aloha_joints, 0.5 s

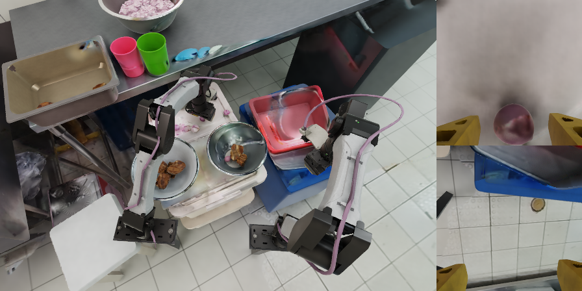R joints -22 73 70 -77 4 -58, 211 -330 182, 15 -13 -98, 56 -80 19, 60. L joints -18 135 113 -60 0 1, 465 74 27, 13 -5 -99, -34 -94 0, 46. Camera -100 -28 840, 46 3 -88, 6 -100 0
[-0.321, 2.362, 1.980, -1.047, 0.002, 0.025, 0.49, -0.389, 1.269, 1.230, -1.343, 0.066, -1.013, 0.64]

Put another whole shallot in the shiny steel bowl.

[-0.322, 2.369, 1.955, -1.037, -0.003, 0.024, 0.04, -0.389, 1.269, 1.230, -1.343, 0.066, -1.013, 0.63]
